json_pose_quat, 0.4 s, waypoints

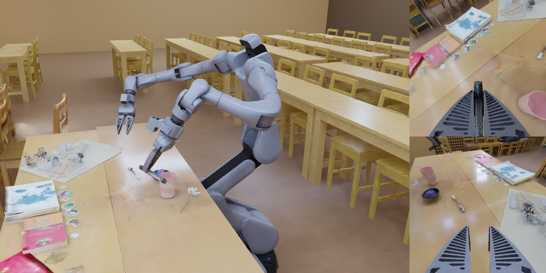R 467 -321 152, 28 69 -67, 92 -39 0, 42. L 443 333 209, 49 -19 -85, -60 -78 -17, 17. Base. Camera 661 1775 872, -29 -89 -34, -95 31 0
{"right": {"position": [0.467, -0.321, 0.152], "rotation": [0.226, -0.762, -0.505, -0.337], "gripper": 0.042}, "left": {"position": [0.443, 0.333, 0.209], "rotation": [0.005, 0.904, -0.328, 0.274], "gripper": 0.017}, "base": [0.000, 0.000, 0.000]}

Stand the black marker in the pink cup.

{"right": {"gripper": 0.043}, "left": {"position": [0.419, 0.308, 0.249], "rotation": [0.023, 0.876, -0.280, 0.392], "gripper": 0.000}, "base": [0.000, 0.000, -0.001]}
